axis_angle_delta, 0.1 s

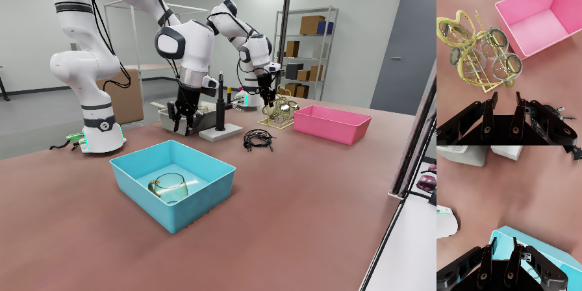R 361 -372 149, -20 -13 -97, 89 39 -23, 43. L 334 236 142, 15 24 -96, 89 -46 2, 46. Camera 990 -823 429, -64 65 -40, 71 70 1

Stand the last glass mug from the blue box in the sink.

right position: 3.7 -2.1 -0.4; rotation: 0.11 0.10 -0.99 14.1; gripper: 4.4
left position: 0.0 0.0 0.0; rotation: 0.38 -0.73 -0.56 0.1; gripper: 4.6
